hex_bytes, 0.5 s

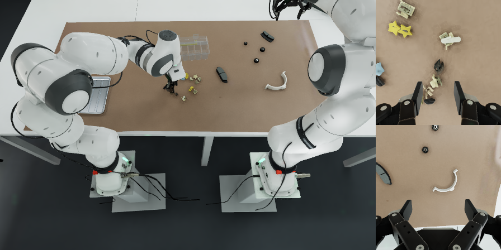R 418 650 819, 6 100 -6, 100 -6 -4, 87. L -89 924 662, -1 100 2, -35 1 -94, 46. Camera 987, -2 90 43, 100 2 0

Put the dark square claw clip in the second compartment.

8008008008008008000007FE8038007EC7EF80D788
